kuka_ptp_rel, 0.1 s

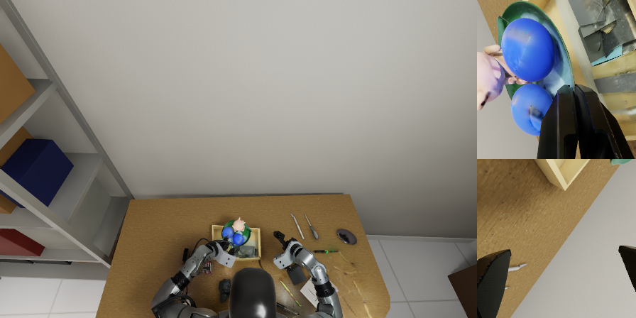R joints -36 -40 1 -20 -45 -25 74, 327 -119 155, 62 37 -70, 38 63 67, 81. L joints -35 62 -24 -23 22 6 -55, 310 105 108, 50 -46 -73, -63 37 -68, 3. Camera -64 45 1123, 64 3 -76, 6 -100 1

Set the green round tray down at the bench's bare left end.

R: PTP_REL {A1 0.08, A2 -0.31, A3 0.46, A4 -0.04, A5 0.07, A6 0.27, A7 -0.51}
R: GRIP(81.8)
L: PTP_REL {A1 4.68, A2 2.10, A3 3.75, A4 -1.74, A5 -0.83, A6 1.74, A7 1.47}
L: GRIP(0.0)
